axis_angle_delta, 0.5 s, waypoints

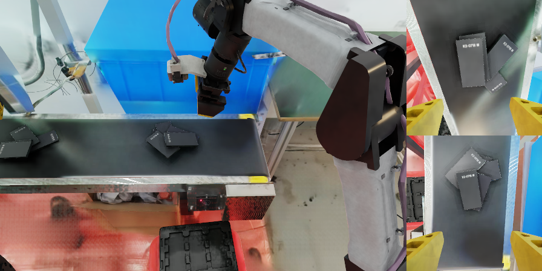R 382 -27 165, 3 34 -94, 100 4 5, 69. L 339 462 118, 18 -2 -98, 98 -10 18, 68. Camera -53 -5 577, 62 -4 -78, -4 -100 3

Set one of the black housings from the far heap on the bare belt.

right position: -1.1 3.8 -4.3; rotation: -0.10 0.13 0.99 9.2; gripper: 6.8
left position: -0.1 0.1 -3.5; rotation: -0.89 0.14 0.43 5.6; gripper: 6.8
